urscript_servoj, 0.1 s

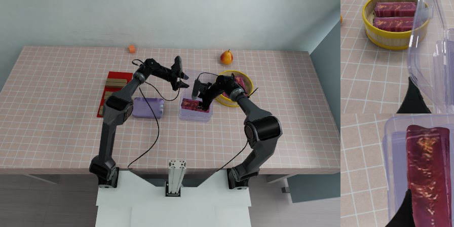R joints 16 98 -72 20 56 -71, 338 -127 133, 14 35 -93, 97 -21 7, 58. L joints -22 130 -113 -58 61 87, 439 -60 159, 4 -82 -57, -100 -5 -1, 47. Camera -183 18 999, 46 0 -89, 1 -100 1
servoj([0.2864, 1.7130, -1.2585, 0.3505, 0.9776, -1.2315]) # right
rq_move(107) # right
servoj([-0.3912, 2.2705, -1.9768, -1.0059, 1.0720, 1.5184]) # left
rq_move(135) # left

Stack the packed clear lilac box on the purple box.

servoj([0.1271, 1.6050, -1.1257, 0.4861, 0.9437, -1.1057]) # right
rq_move(164) # right
rq_move(137) # left
